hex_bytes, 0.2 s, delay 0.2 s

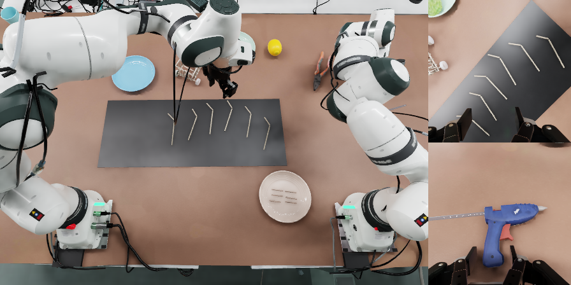R 703 1000 601, 14 74 -66, -98 0 -20, 54. L 16 777 497, -1 100 0, 69 1 -73, 65. Camera 1017, 0 93 36, 100 0 0

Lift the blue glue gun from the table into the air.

80080080080080080063F8127BC7FF8087FA7CD414
